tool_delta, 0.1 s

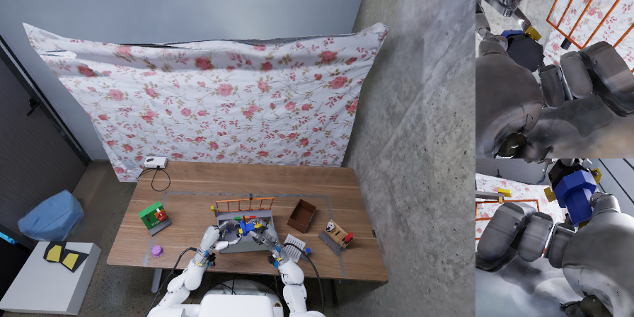R 41 1002 461, -89 -46 -3, 13 -19 -97, 33, tips -53 -140 234, -51 -183 235, -22 -137 133, -3 -139 130, 16 -145 125. L -16 1018 455, 93 21 31, -20 -43 88, 50, tips -80 134 222, -81 198 222, -35 144 124, -15 144 123, 4 153 118. Camera 1332, -1 76 65, 100 2 0

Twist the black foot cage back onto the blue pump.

R500500500500500500467t500500500i500500500m500500500 L495500506500500500453i500500500m500500500
